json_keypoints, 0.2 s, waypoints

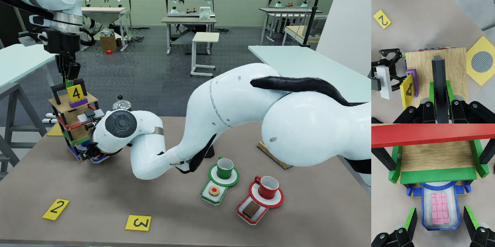R 479 321 42, 50 51 -70, 71 -70 0, 78. L 549 395 271, -18 18 -97, 69 73 1, 19. Camera -94 1 563, 83 1 -57, 1 -100 1
{"right": {"points": [418.6, 260.7, 126.2, 443.8, 355.9, 41.9, 513.7, 286.9, 42.0]}, "left": {"points": [570.1, 373.9, 387.2, 562.2, 409.6, 271.2, 535.2, 381.1, 270.9]}}

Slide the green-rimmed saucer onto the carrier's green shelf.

{"right": {"points": [382.8, 215.2, 140.2, 417.3, 307.5, 55.9, 479.9, 231.9, 55.9]}, "left": {"points": [569.6, 372.6, 380.0, 553.8, 400.7, 264.0, 539.9, 386.0, 264.1]}}
